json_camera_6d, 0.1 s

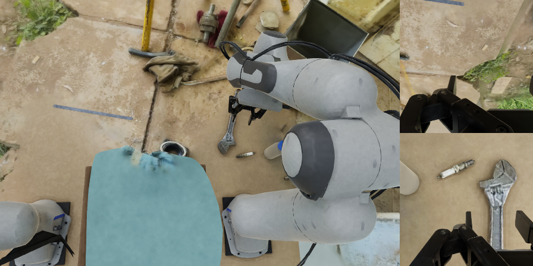R 156 -46 1002, -17 69 71, -98 -20 -4, 57. L -565 -135 645, -11 -22 97, -99 -2 -12, 87. Camera 1029, 11 -27 -96
{"right": {"position": [0.156, -0.046, 1.002], "rotation": [-0.111, 0.700, -0.705, -0.980, -0.196, -0.040], "gripper": 0.057}, "left": {"position": [-0.565, -0.135, 0.645], "rotation": [-0.042, 0.975, 0.219, -0.993, -0.016, -0.119], "gripper": 0.087}}

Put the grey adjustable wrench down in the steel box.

{"right": {"position": [0.139, -0.040, 1.022], "rotation": [-0.144, 0.669, -0.730, -0.968, -0.248, -0.037], "gripper": 0.056}, "left": {"position": [-0.565, -0.135, 0.645], "rotation": [-0.042, 0.975, 0.219, -0.993, -0.016, -0.119], "gripper": 0.088}}
